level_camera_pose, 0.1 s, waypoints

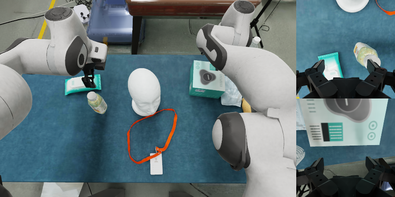R 327 728 560, 3 99 16, -99 0 15, 85. L -232 645 377, 0 100 0, -5 0 -100, 85. Camera 864, 0 92 39, 100 0 0
R582682390503599516401500515085 L442661344500600500495500400085

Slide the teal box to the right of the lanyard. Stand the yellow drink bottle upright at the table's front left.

R582692392503599516401500514085 L439663334500600501495501400083
